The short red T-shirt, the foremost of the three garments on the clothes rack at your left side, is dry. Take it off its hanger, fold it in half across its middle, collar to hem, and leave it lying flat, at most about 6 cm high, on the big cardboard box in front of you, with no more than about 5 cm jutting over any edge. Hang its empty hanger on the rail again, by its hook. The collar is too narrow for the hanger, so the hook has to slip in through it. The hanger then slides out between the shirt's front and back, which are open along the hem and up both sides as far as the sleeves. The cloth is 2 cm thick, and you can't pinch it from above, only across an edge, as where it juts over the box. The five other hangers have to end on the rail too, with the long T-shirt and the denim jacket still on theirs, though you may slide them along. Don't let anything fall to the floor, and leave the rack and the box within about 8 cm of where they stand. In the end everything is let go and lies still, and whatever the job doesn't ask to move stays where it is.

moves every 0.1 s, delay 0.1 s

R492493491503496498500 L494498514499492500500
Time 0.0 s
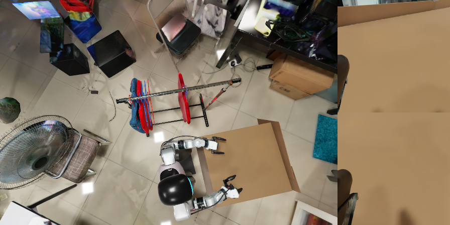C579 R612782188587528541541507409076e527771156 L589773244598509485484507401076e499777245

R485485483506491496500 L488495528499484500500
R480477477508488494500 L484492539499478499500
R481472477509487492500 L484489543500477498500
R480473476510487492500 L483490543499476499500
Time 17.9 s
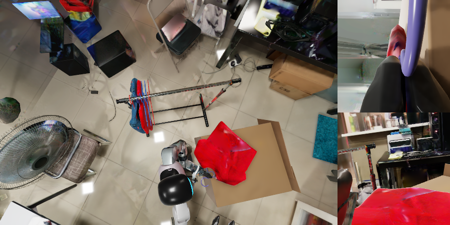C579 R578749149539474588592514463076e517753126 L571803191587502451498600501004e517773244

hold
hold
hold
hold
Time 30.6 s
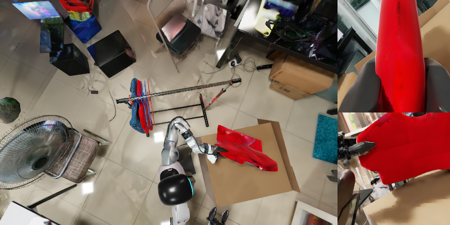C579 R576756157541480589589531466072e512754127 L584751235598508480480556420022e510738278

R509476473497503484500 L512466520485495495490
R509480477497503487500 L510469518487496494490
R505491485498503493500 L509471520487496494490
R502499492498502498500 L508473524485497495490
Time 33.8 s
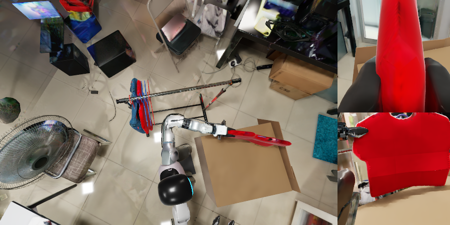C579 R578749149539475589592514464072e517750125 L592734264599506485485502401022e502730280

L500493501
L500497500
hold
hold
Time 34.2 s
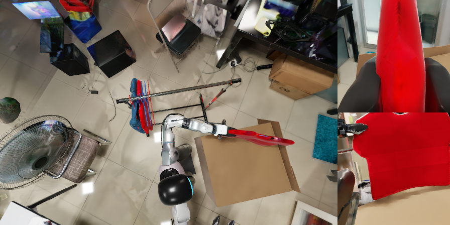C579 R578749149539475589592514464072e517750125 L592732264599504486486502401022e502730280

hold
hold
hold
hold
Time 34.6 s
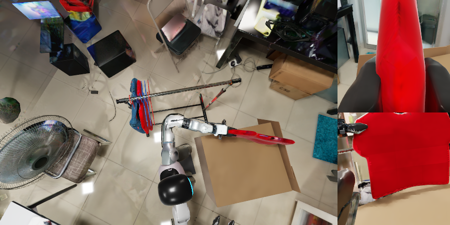C579 R578749149539475589592514464072e517750125 L592731264599504486486502401022e502730280

hold
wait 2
R502501507494499494500 L498504486506500498490
R504501514489498488500 L496507473513500497490
R505502520484497484500 L494512461519502496490
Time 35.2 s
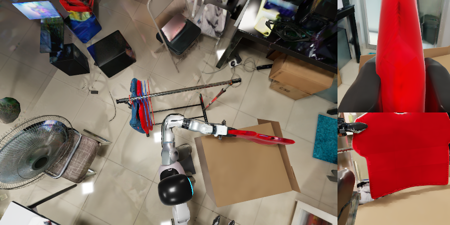C579 R579748150538476589592510463072e518750125 L592731263599503487487505401022e502730280

R505503522483497483500 L493516458520502496490
R505504522483497483500 L492520458522502497490
R505503522484497483500 L491520459522502497490
R502503515489497489500 L493515473516501498490
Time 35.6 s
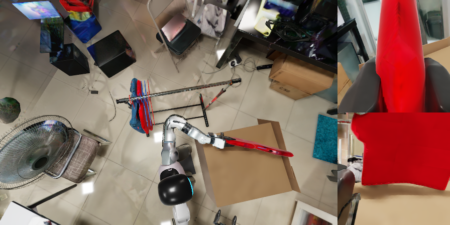C579 R581748156532487594593485466072e521751126 L590735249599501485485528405022e505733280

R502503516489497489495 L493517476517501498490
R504503518487497487495e507494499 L491522475519501497490
R506502522484497483494e510493498 L488528471523504497490
R505503522483496483500 L486531475524505496490
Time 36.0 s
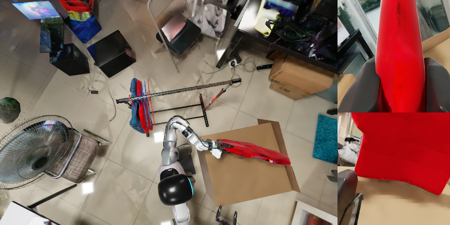C579 R583749162528496596590467472067e524750126 L587740239599499483485546413022e509737279

R505503523484496483500 L484534482524506497490
R505502522484496483500 L483536485523506496490
R505502522483497483495 L481537488522507496490
R505502522483497482495 L480537490522509495490
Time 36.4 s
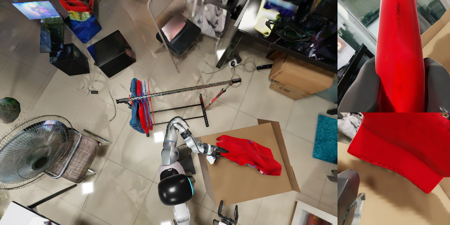C579 R584749169525509596582446483064e527748126 L582749234597498476484568429022e508740278

R505502522483496482494 L479538494521510495490
R506502522483496482500 L478539498521510494490
R506502521483496483500 L477541501520511494490
R506502521483497483500 L476541502520511493490
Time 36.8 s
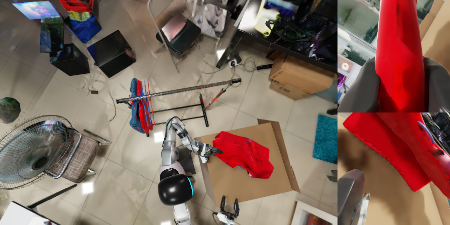C579 R586750176525522594570428499057e530747126 L577760234594498467484585449022e504741279

R506502521484497482495 L483529500513508496490
R507502521483497482495 L489517498506505499490
R507502521483497483495 L494508497
R508502520483497483500 L494507497
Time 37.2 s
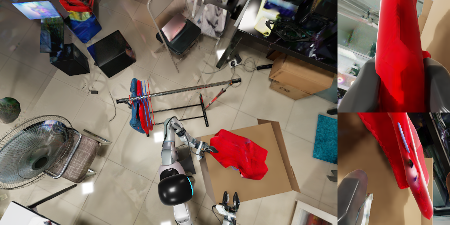C579 R588750183527535590553417516053e534745127 L573767235591498459486592463022e502742279

R507502518485498484500 L495507497
R507501516487498486500 L495507497
R505500514489498488500 L496506497
R504499509493499492500 L497504498
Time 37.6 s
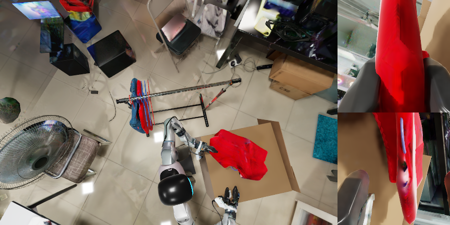C579 R590751189531545584538413532051e537744128 L572768235591498458485592463022e502742279

R503499507495499493495 L498502499
R504498508495499493495
R505497510494499492500
R504498511494499492500
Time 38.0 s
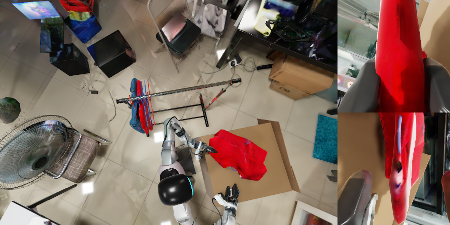C579 R591752192534549580530413540047e539744129 L571768234591499458484591463022e502742279

R504498510495499492500
R503498507497499495500
R502497505499500497500
R502497503
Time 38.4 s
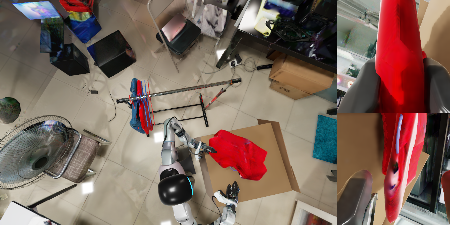C579 R591752194536552578524414546046e540743130 L571768234591499458484591463022e502742279

R501496503
R501497502
R501497502
R502497502
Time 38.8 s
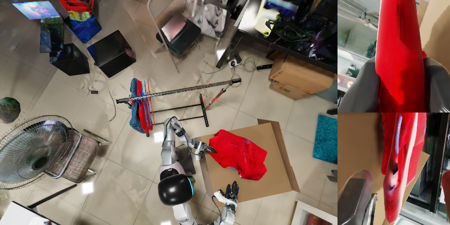C579 R591752194536552578524414546046e541744130 L571768234591499458484591463022e502742279

R501497501
R501498501
hold
hold
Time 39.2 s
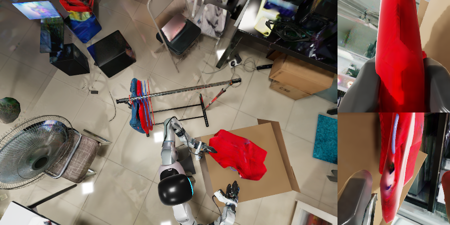C579 R592751195537551578523414545046e541744131 L571768234591499458484591463022e502742279

hold
R504509510503501499493
R507519520507502499493
R509527527509502499489
R511530526508503500492
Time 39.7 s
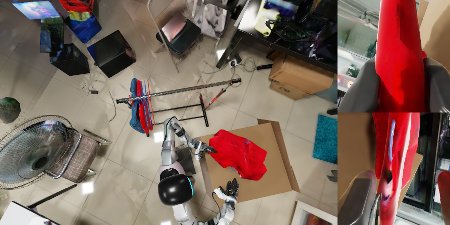C579 R593754199538546581523411540039e542748133 L571768234591499458484591463022e502742279

R511527524505502500490
R510522522503501500494
R510517519501501500492
R509515519500500500494
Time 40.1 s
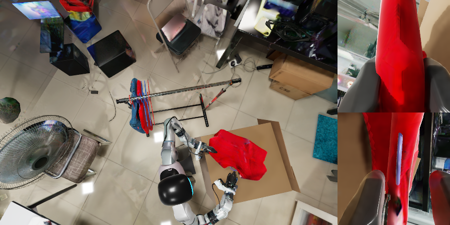C579 R596762208540540583524408532027e543754140 L571768234591499458484592463022e502742279

R505509512499500500475
R502506506499500500477
R499503502500500500490
R499501502
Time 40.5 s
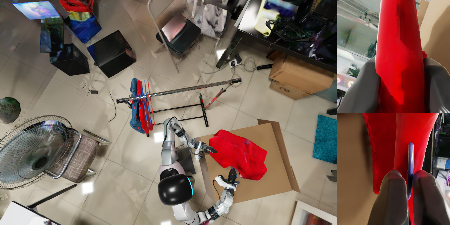C579 R598765211540540582524409533004e545755143 L571768234591499458484592463022e502742279

R499501501
hold
R496497493
R492493484
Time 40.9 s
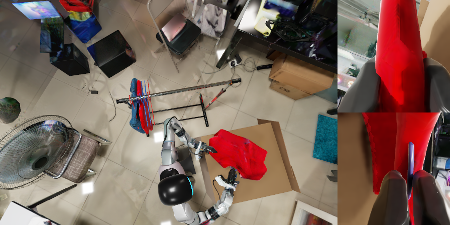C579 R598765211541540582524408532004e544755142 L571768234591499458484592463022e502742279

R490489478
R491488480 L501500502
R492488485 L501500502
R494491492 L501500501
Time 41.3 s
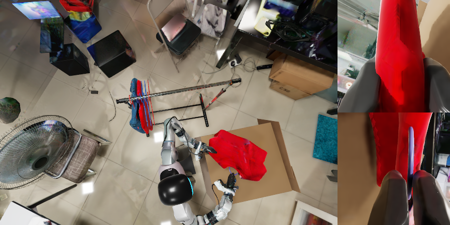C579 R596763204541540582525409533004e542753138 L571769234591499457483591463022e502742279

R495492493 L501500501
R495493494 L501500502
R494492492 L501500502
R495493493 L501500502
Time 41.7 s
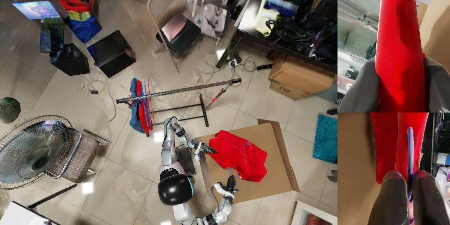C579 R595762202541540582524409533004e540752136 L571768233590499457484591463022e502742279

R496493492
R496493493
R496493494
R497495497
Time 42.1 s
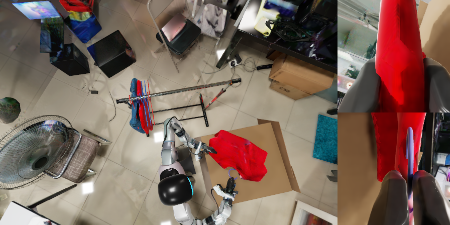C579 R594760199541540582524409533004e539752134 L571768233590499457484591463022e502742279

R498496499
R499496499
R499496499
R499496499
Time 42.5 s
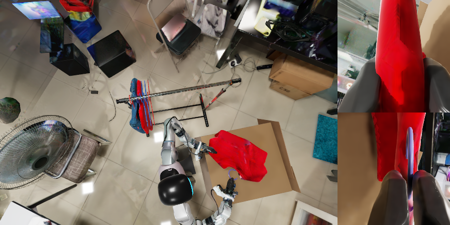C579 R594760198541540582524409533004e538751133 L571768233590499457484591463022e502742279

R499497500
R499498500
hold
hold
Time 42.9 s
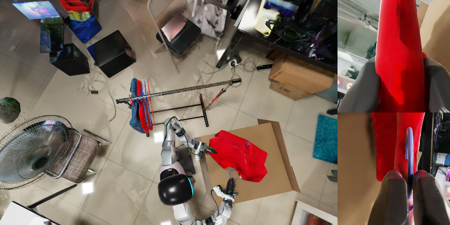C579 R593760198541540582524409532004e538751133 L571768233590498457484591462022e502742279

hold
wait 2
R501501504501495502498
R502503507502491503498
R503506510503488504498
